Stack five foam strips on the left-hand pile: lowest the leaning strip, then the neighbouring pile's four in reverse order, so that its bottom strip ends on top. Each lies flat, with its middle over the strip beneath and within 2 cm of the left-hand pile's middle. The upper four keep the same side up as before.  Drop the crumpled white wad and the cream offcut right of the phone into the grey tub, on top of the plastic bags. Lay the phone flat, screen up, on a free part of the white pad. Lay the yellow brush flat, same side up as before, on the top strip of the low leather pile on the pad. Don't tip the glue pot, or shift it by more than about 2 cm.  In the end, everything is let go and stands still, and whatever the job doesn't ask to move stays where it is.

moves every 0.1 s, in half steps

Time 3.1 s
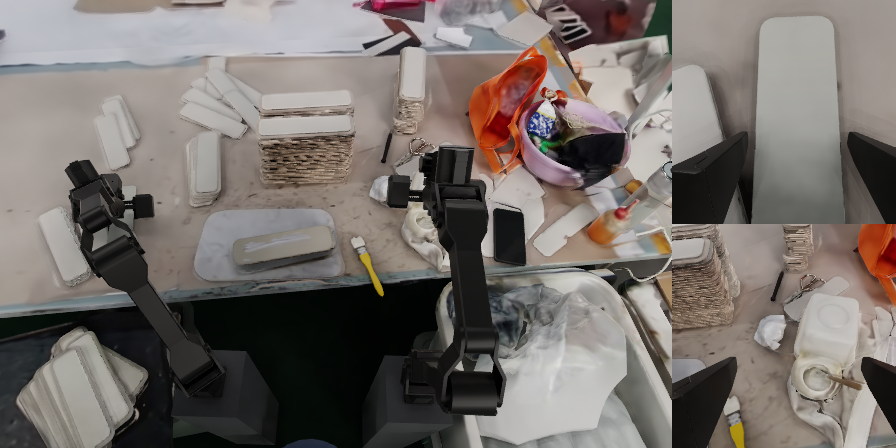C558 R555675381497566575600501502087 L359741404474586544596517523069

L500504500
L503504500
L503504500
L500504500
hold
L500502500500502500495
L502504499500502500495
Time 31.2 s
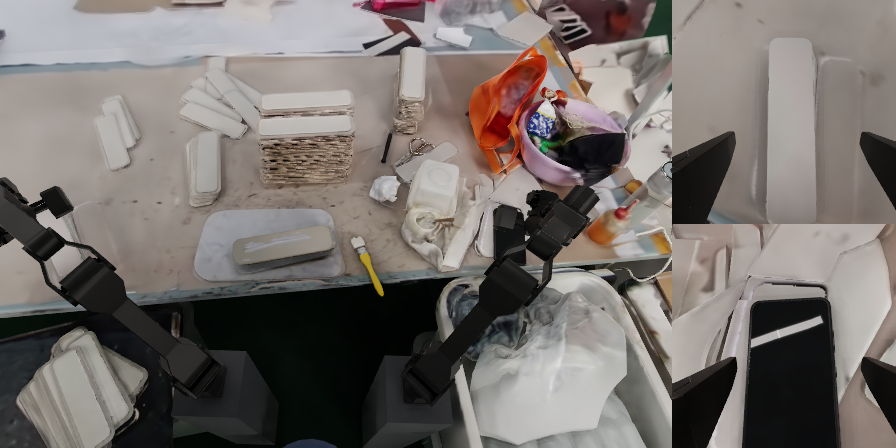C558 R627728391498582558598513486087 L330709375467587536577503563086

hold
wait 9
R494516492
R486534483
R488538486
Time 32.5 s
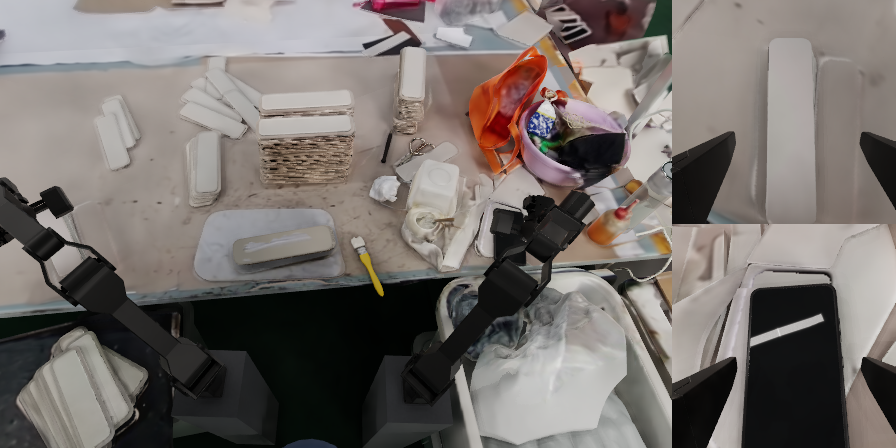C558 R626731389498582558598513486087 L330709375467587536577503563086

R495532497
R494520502
R488514502
R488510502500500494500
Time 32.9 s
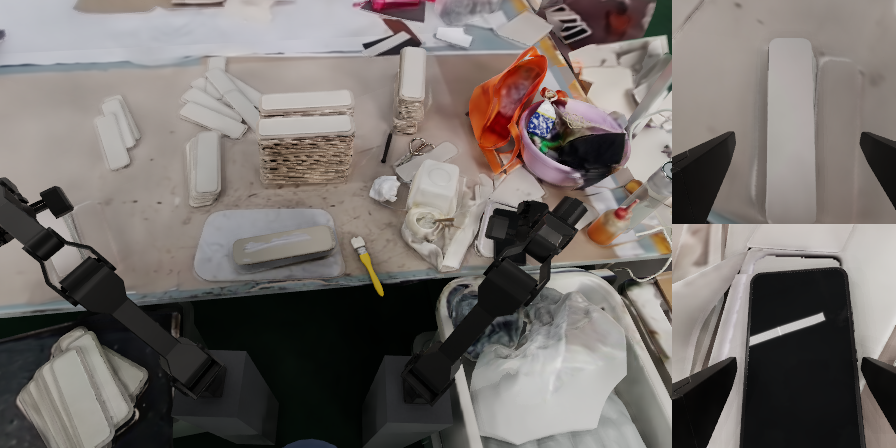C558 R625735389498582558598512487087 L330709375467587536577503563086

R494508502499502490500
R497506503498500488500
R500508500498500488500
R498508501498500488500
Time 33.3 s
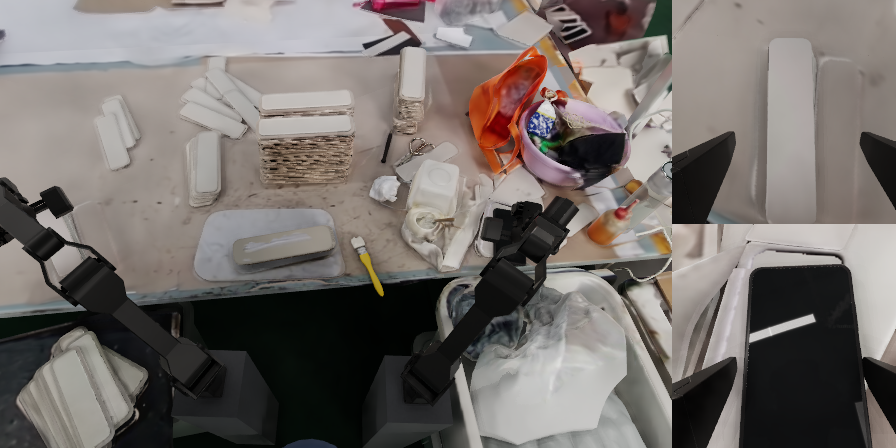C558 R624737389505582557599504486087 L330709375467587536577503563086

R498506501498500488500
R500504500499500493500
hold
hold
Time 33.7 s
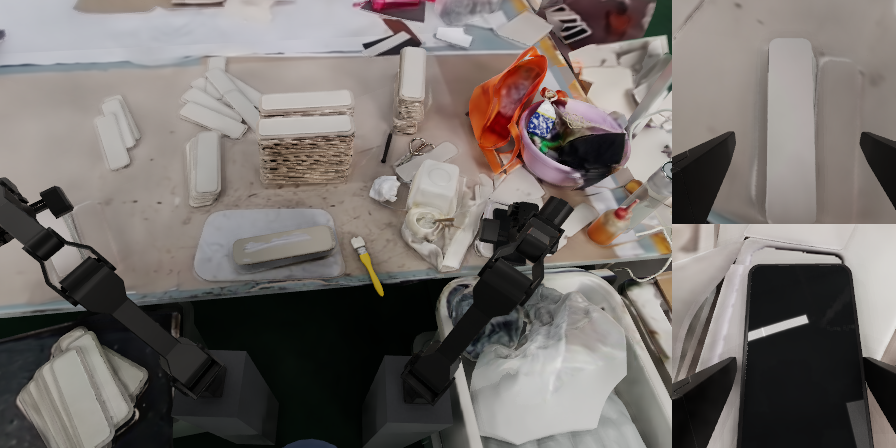C558 R624737389508582556599500486087 L330709375467587536577503563086

hold
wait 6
R498500501500500500491
R500500500500500500491
R500500500500500500482
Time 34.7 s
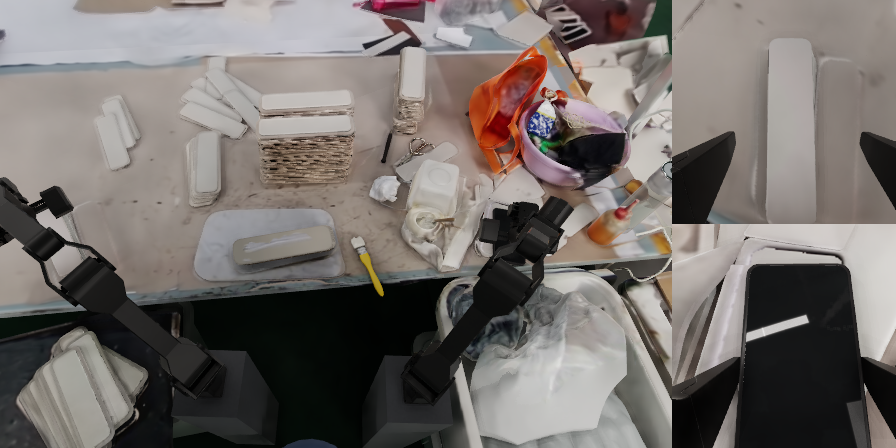C558 R624737389508582556599500486081 L330709375467587536577503563086

R500500500500500500491
R500500500500500500482
R500500500500500500483
R500500500500500500491
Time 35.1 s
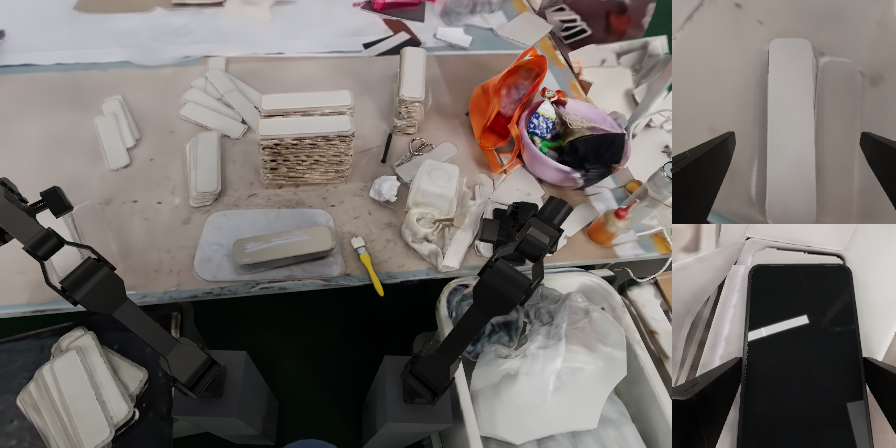C558 R624737389508582557599500486078 L330709375467587536577503563086

R500500500500500500491
R500470500500500500491
R499442498
R474404501500494500490
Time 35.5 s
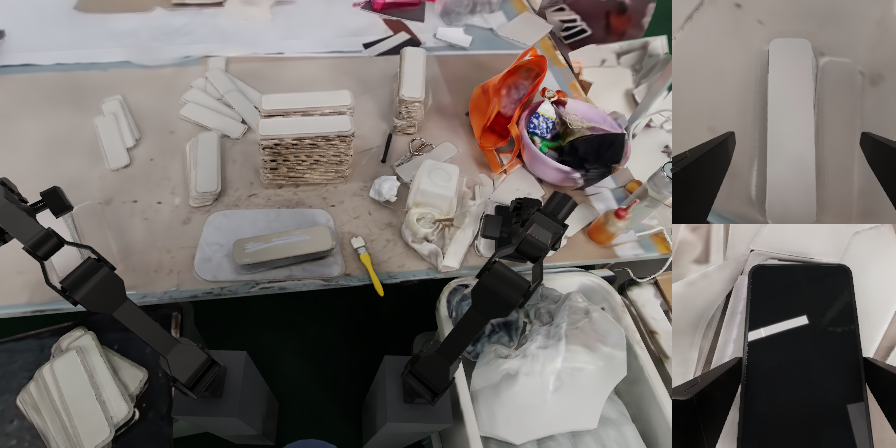C558 R623730389507583556599500486078 L330709375467587536577503563086

R449384501500490500490
R410388502500480500490
R386404502502476499490
R366428503500474500490
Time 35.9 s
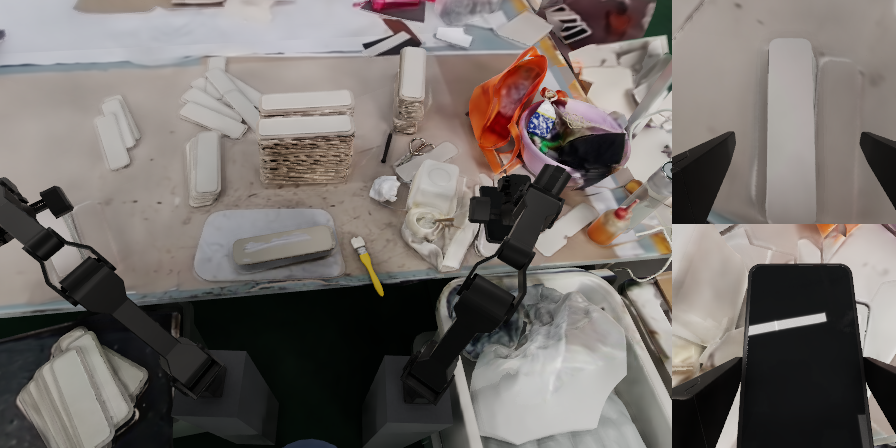C558 R604710390500583556600500500078 L330709375467587536577503563086

R359444504500476500490
R353466506501478502490
R352482507501480502490
R350494509501482502490
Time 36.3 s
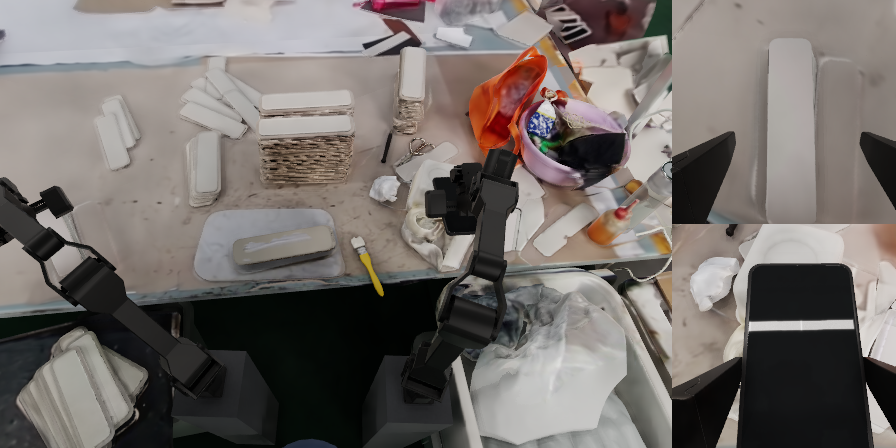C558 R575704391491583555599501515078 L330709375467587536577503563086

R350498509500482500490
R349504510500482500490
R349508510503484500490
R347514508504468499490
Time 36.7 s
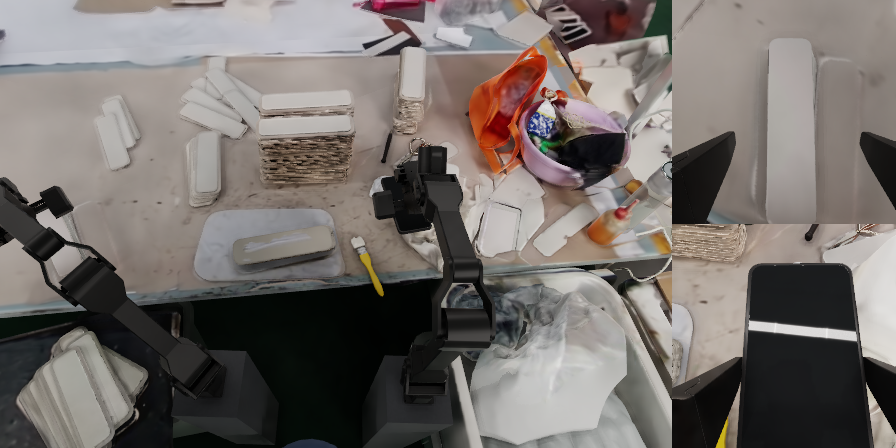C558 R548705393485583554596500526078 L330709375467587536577503563086

R349518507505452496490
R352524507506440495490
R349528507506434495490
R349528507507434496490
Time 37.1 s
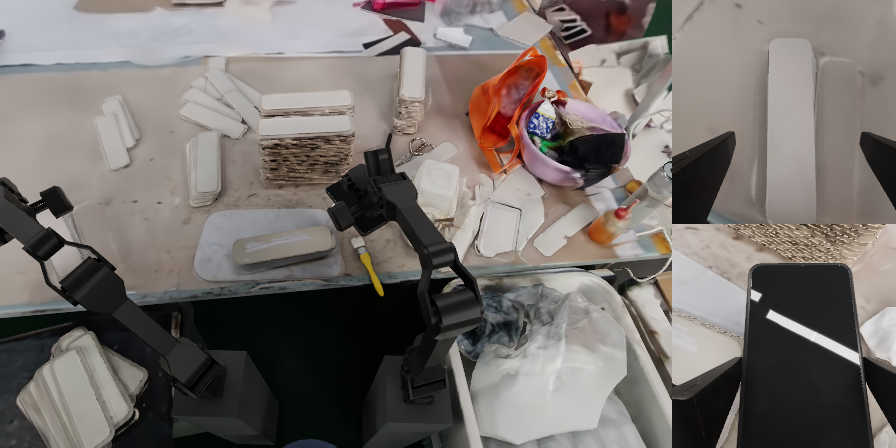C558 R513711396465582546576496565078 L330709375467587536577503563086

R350530509509434495490
R352530507509436495490
R352532507508436494490
R352530507507436496490
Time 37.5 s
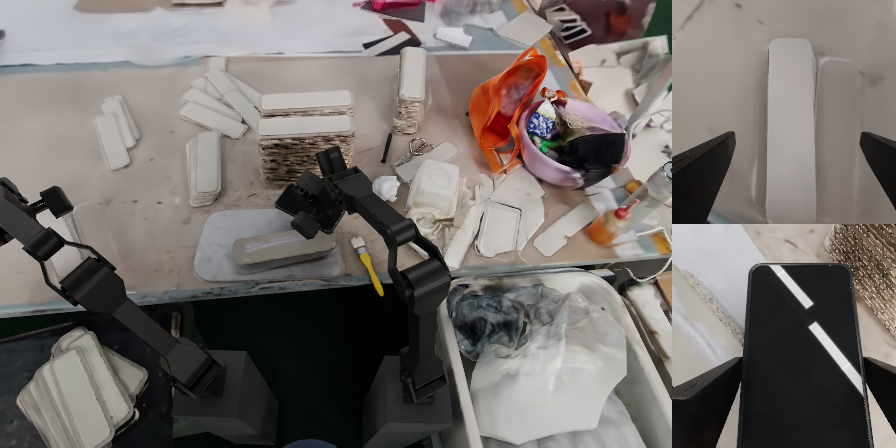C558 R482718398450581530540491591078 L330709375467587536577503563086

R352530507507436496490
R369526503507444496490
R386522502505452496490
R423516502503468497490
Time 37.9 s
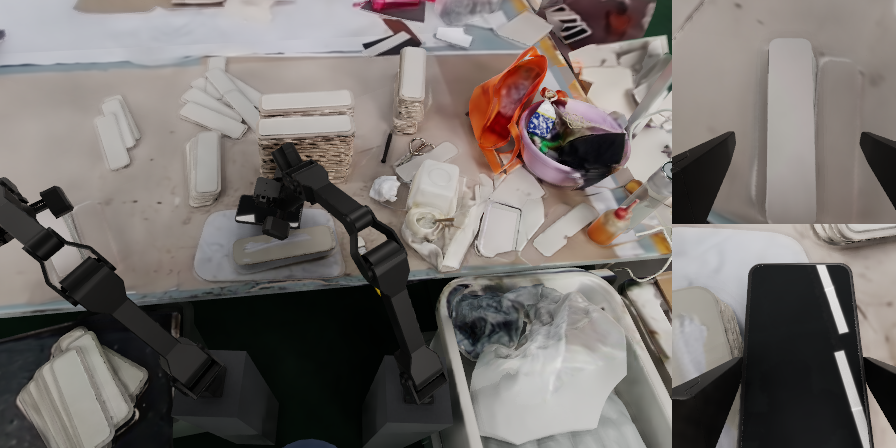C558 R458724398444582514507487599078 L330709375467587536577503563086

R452508502502480499490
R481502503503490500490
R494498502
hold
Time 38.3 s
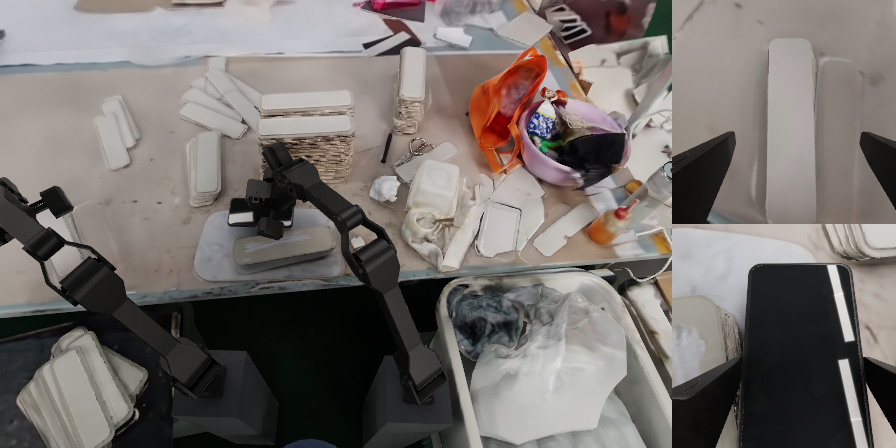C558 R452725398444582510497486599078 L330709375467587536577503563086

R498496501
R497496500
R498496501
hold
R498496501
hold
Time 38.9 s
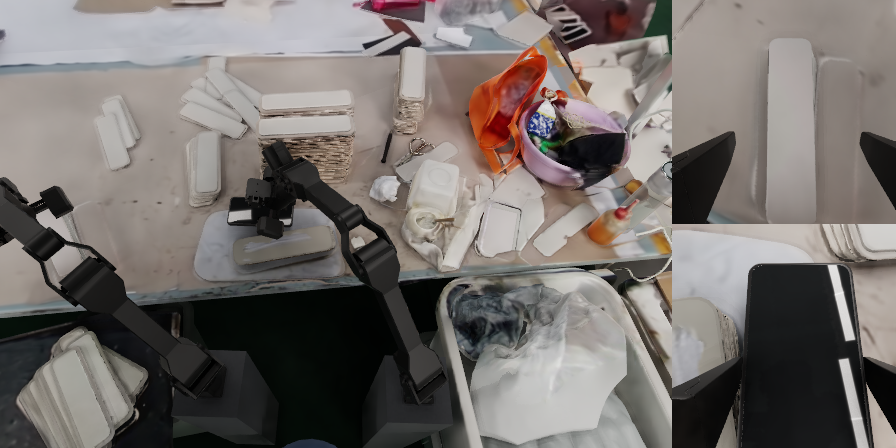C558 R452725399443582510497486599078 L330709375467587536577503563086

hold
R476506502499496498490
R449514504497490500490
R432528503501486502490
R430536504504486505490
